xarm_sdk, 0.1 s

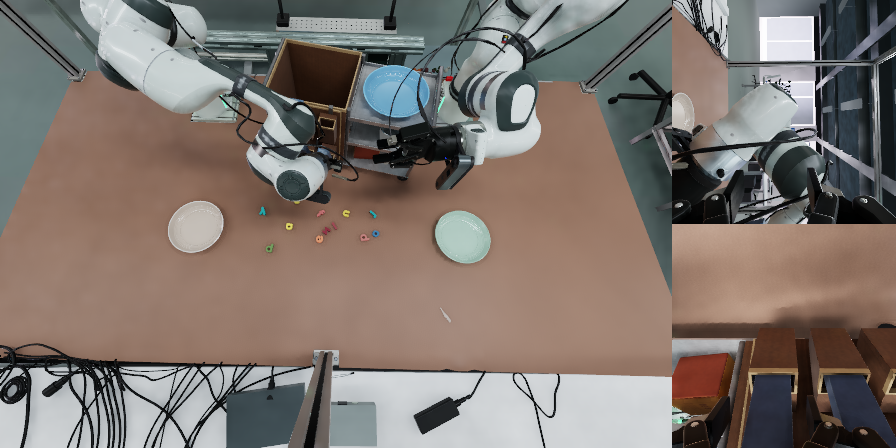R 356 -13 181, -66 15 -74, -22 -98 0, 67. L 496 120 430, 17 -99 1, 1 1 100, 56. Camera 837 26 930, -32 0 -95, -2 100 1
right.set_servo_cartesian([355.7, -13.5, 181.1, 179.8, 42.3, -12.8])
right.set_gripper_position(642)
left.set_servo_cartesian([495.6, 120.3, 429.6, 89.6, 0.4, 9.9])
left.set_gripper_position(535)

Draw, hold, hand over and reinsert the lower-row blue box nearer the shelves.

right.set_servo_cartesian([355.9, -16.8, 184.1, 179.7, 41.7, -12.9])
right.set_gripper_position(646)
left.set_servo_cartesian([495.4, 120.4, 429.4, 89.6, 0.3, 9.8])
left.set_gripper_position(538)
